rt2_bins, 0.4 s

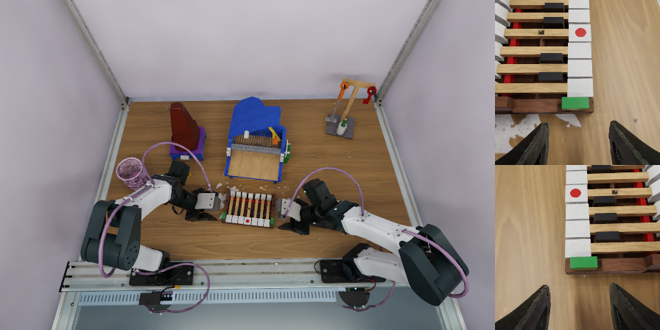R 157 -89 56, 8 69 -72, 99 -14 -2, 42. L 189 140 58, -10 -70 -71, -99 13 2, 43. Camera -146 26 968, 50 0 -87, -1 -100 -1

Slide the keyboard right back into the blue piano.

0 131 136 124 129 125 129 133 129 121 121 128 127 127 131
